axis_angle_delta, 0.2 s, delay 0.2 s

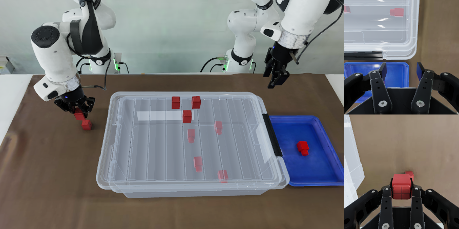R 544 -357 187, -1 -3 -100, -2 -100 3, 31. L 482 335 304, 0 0 -100, -100 0 0, 56. Camera 1062 -44 886, -59 4 -80, 2 100 3

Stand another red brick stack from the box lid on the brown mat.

right position: -0.7 -2.6 -6.7; rotation: 0.91 -0.01 0.41 2.3; gripper: 0.0
left position: 0.0 0.0 0.0; rotation: 0.82 0.24 -0.52 0.1; gripper: 5.6
